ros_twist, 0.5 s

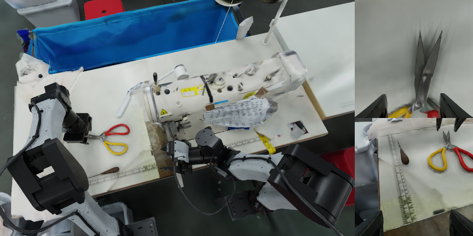R 209 45 86, 22 90 -37, 97 -24 -1, 62. L 372 303 48, -9 -1 -100, 96 -27 -8, 50. Camera 63 38 811, 36 -10 -93, -26 -97 0

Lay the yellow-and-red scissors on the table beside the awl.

right_twist: {linear: {x: 0.001, y: -0.001, z: 0.001}, angular: {x: 0.00, y: 0.00, z: 0.00}}
right_gripper: {position: 0.060}
left_twist: {linear: {x: 0.004, y: 0.000, z: 0.038}, angular: {x: 0.00, y: -0.01, z: 0.00}}
left_gripper: {position: 0.050}
